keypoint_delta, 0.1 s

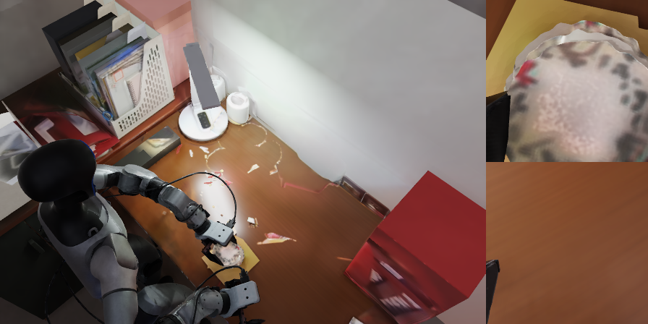R 32 1047 260, 75 64 17, 21 1 -98, 81. L -48 1116 417, 58 72 -38, -54 -2 -84, 67. Camera 1154, 0 84 55, 100 0 0

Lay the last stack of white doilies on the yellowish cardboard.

R500500500499500504501501495 L501511501524502537481499468
